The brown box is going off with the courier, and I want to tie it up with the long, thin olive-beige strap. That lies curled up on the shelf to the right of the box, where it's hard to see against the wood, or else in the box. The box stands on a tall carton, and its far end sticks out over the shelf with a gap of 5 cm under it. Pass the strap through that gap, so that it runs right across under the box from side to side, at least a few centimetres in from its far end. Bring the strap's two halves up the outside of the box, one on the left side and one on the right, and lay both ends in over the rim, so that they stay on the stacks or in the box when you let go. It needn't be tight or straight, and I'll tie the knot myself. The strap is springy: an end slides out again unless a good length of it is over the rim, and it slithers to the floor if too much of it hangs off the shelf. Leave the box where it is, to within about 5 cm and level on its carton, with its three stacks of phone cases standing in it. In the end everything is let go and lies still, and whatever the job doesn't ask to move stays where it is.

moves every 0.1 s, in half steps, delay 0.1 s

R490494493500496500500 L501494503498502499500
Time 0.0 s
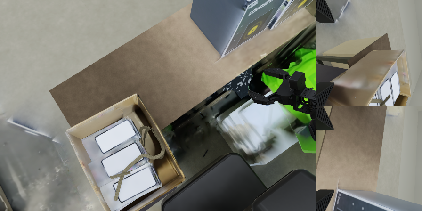C575 R593747339438559552565501576108e657732231 L423750188491559580599500511108e511723129

R480490486500492500500 L503490507497506501500
R454476471499480497491 L507478515494512501494
R435466457499472497491e531492558 L511470520492518502494e471464475
R411450446501464496482 L512456525487524501488e457448468
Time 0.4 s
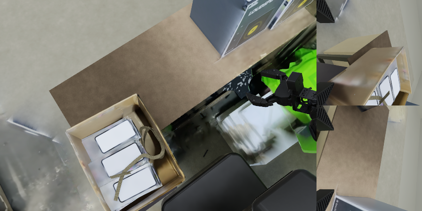C575 R587744335434560546558501582105e660732236 L423747190495561579600500506106e508721128

R404446439501460496486 L515454527484526501490
R393436433502454497481 L516450533484528501486
R391436432501454496486 L516448533484530501490e441436484
R388442433502456494481 L519454540483532503486e440430485
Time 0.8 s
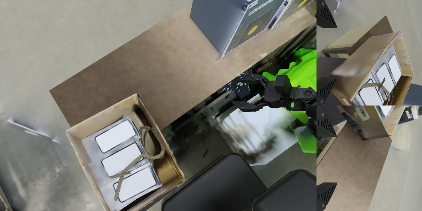C575 R568735321426563525533501595086e662730256 L426737196509568572599501487092e498711124

R388448433503458495486 L522464542482532505490
R395464437501462491485 L532476556484538506487
R383468427502458489491e440416668 L537486567484540509491
R364474411502452489489e404422657 L543496578484544509487e435434521
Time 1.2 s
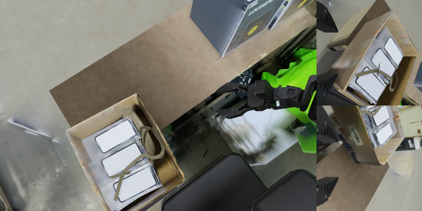C575 R548728309424564505507500600068e656723282 L431730206522577560593502464078e485699125

R364484411504452488492e381434627 L547500583485546511491e429426529
R378494420504456491489 L548508582482546512487
R382498424503460492492 L550508583483546510491
R387502424503462492489 L548508582483546510487
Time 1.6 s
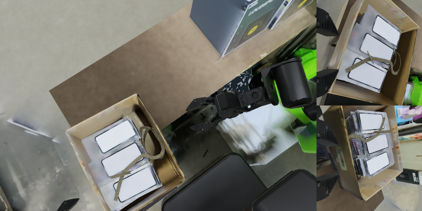C575 R523726292430570483477500597057e635711304 L440729223532585543577503436065e472686132

R390502424503464492492 L548512579483546510491
R405508434505470493490 L549520570485542511489
R413512440503474495493e418440521 L553530561486538513493
R434516455502480497494e443450516 L551534545490532510494
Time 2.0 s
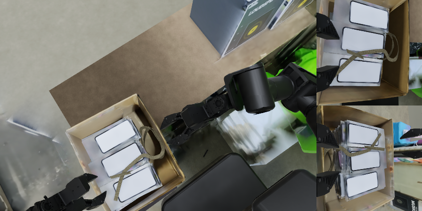C575 R502727278439573469455500589046e614703310 L449731239535591524553502415052e460672147

R453516470503486495500 L549534534492526509500
R471514482502492497500 L535526519494516505500
R480508486 L526518511495512504500
R491504496 L512510504499506502500
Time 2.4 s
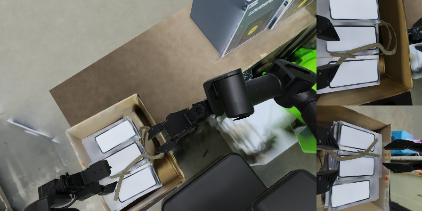C575 R494730272443574465447500585042e606696311 L457737246532594514539500408048e456665156

R497500498e498490503 L506506502
Re501488506
R499502504
hold
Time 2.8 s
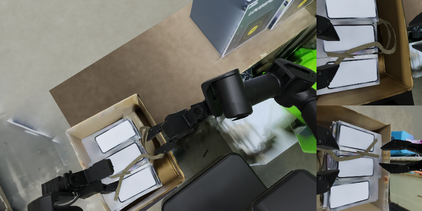C575 R493730271443574464447500585042e605695312 L458737246532594513538500407048e455665157

hold
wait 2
L503508499
L504514501
L510530500498502499494
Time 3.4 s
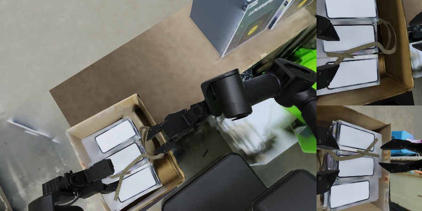C575 R493730271443574464447500585042e605695312 L458739246532594513538501407048e455665157

L513544502497504501494
L514552500497504501491
L516550499498504499494
L511538498498502499495
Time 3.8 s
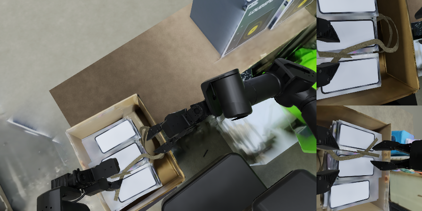C575 R493730271443574464447500585042e605695312 L461747247532594512535500406041e455665160

L507526500
L502512501500500500462
L498504499500500500463
L498500499500500500473
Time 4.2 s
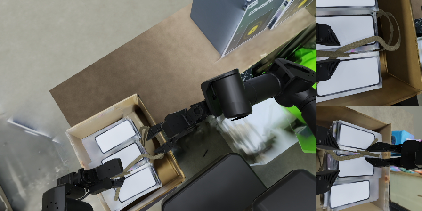C575 R493730271443574464447500585042e605695312 L463751247532594511534499406028e454665161

L498500499500500500493
hold
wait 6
R493504495 L496496499501498498497
R487510491500498500500 L492492497501494498497
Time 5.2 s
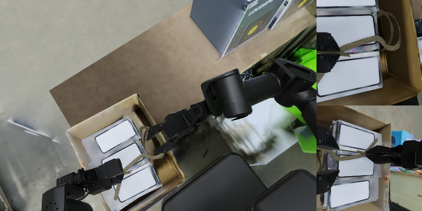C575 R493731272443574465447500585042e605695311 L462751247532594511534500406005e454666161

R471524478 L485482494503490495497
R463534469500496500500 L483472493506486492497
R455542459500494500500 L474466492507482490497
R452548457499492497500 L471464492507482490497
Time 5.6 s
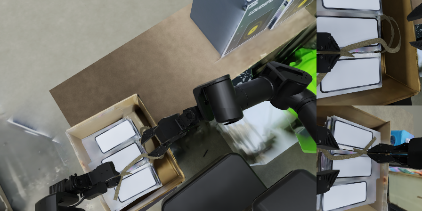C575 R488734269443574464446499584042e601696310 L460749245535593515540500408005e455667157

R450550456499494497495 L468464493506482492497
R448546459500494500495 L470464491506480492497
R452542460498494499495 L471464492507482490497
R458544462 L474466492508484491497
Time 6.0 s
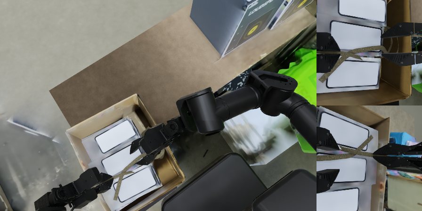C575 R476744261445574462443499582038e592698304 L454742242539589523553499415005e458670150

R469530471500496500500 L481476496506488495497
R480522479 L487482498502492497497
R492512490 L494490501
R497504493e493492500 L498494503
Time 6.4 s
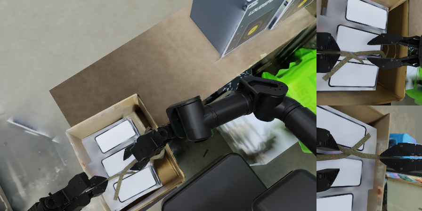C575 R471749256446574461441499581036e586699301 L451738241540587528558499419005e459672147

R501500496e496492502 L501496503
L501496503
L501496503
hold
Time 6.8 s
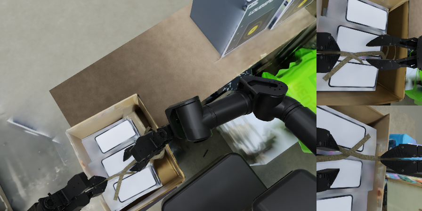C575 R470750256446574460441500581036e586699301 L450738241540587529559499419005e459672147

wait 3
R503504502
R505508506
R505508506
R505508503
R506508502
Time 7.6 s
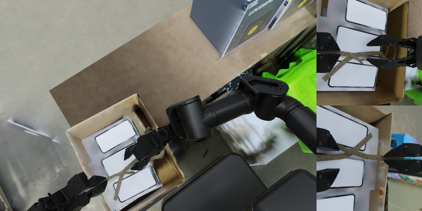C575 R471750257446574461441500581036e587699301 L450737241540587529559500419005e459672147

R508508503
R507508505e504492508
R507508505e506490509
R504508508
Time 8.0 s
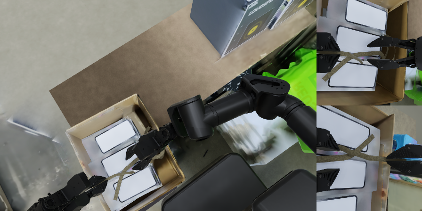C575 R472752257446574460441500580036e588699302 L450737241540587529559500419005e459672147

R501510506
R499510502
R501514503
R502512501
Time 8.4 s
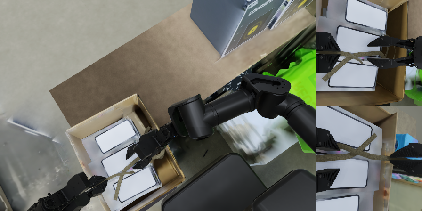C575 R473753258446574460441499580036e589698303 L450737241540587529559500419005e459672147

R502512501
R502516501
R503522502
R500500500500500500500
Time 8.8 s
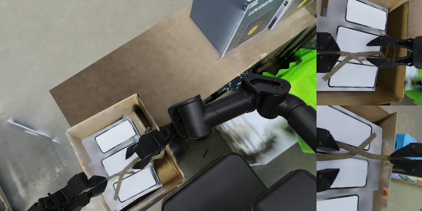C575 R472754258445573460441499580036e589699303 L450737241540587529559500419005e459672147

R500500500
hold
hold
R500502500500500500464
